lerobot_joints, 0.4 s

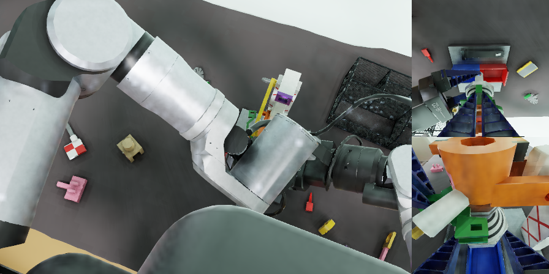R joints -44 -25 34 -44 70 -67 -14, 392 -5 58, -3 91 -42, 100 2 -2, 63. L joints -99 31 -98 -107 -113 -67 -19, 342 0 131, 24 1 -97, -1 100 1, 10. Camera 114 21 892, 30 12 -95, 36 -93 0
{"right_j1.pos": -43.9, "right_j2.pos": -24.9, "right_j3.pos": 33.7, "right_j4.pos": -44.2, "right_j5.pos": 69.8, "right_j6.pos": -67.4, "right_j7.pos": -14.3, "right_grip.pos": 61, "left_j1.pos": -98.9, "left_j2.pos": 30.9, "left_j3.pos": -97.8, "left_j4.pos": -107.3, "left_j5.pos": -113.4, "left_j6.pos": -67.4, "left_j7.pos": -18.8, "left_grip.pos": 10}

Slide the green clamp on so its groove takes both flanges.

{"right_j1.pos": -43.9, "right_j2.pos": -24.8, "right_j3.pos": 33.6, "right_j4.pos": -44.2, "right_j5.pos": 69.9, "right_j6.pos": -67.4, "right_j7.pos": -14.4, "right_grip.pos": 51, "left_j1.pos": -98.7, "left_j2.pos": 31.0, "left_j3.pos": -97.9, "left_j4.pos": -105.4, "left_j5.pos": -113.2, "left_j6.pos": -66.7, "left_j7.pos": -16.8, "left_grip.pos": 0}
